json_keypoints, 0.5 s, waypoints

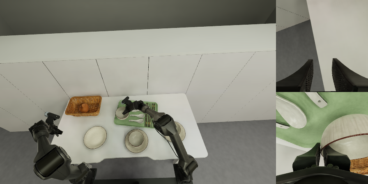R 476 61 78, 39 46 -80, -73 68 4, 5. L 257 548 209, 37 34 -87, -22 -88 -43, 26. Camera -115 -40 987, 65 0 -76, -4 -100 -3
{"right": {"points": [429.9, 5.7, 173.5, 485.7, 52.2, 77.2, 467.2, 69.4, 78.1]}, "left": {"points": [212.6, 507.2, 313.4, 251.6, 527.8, 199.5, 261.5, 567.9, 219.3]}}

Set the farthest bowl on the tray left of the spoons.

{"right": {"points": [427.1, 10.3, 164.9, 478.1, 57.5, 66.6, 463.3, 70.9, 67.3]}, "left": {"points": [212.6, 507.1, 313.4, 251.5, 527.6, 199.4, 261.5, 567.7, 219.3]}}
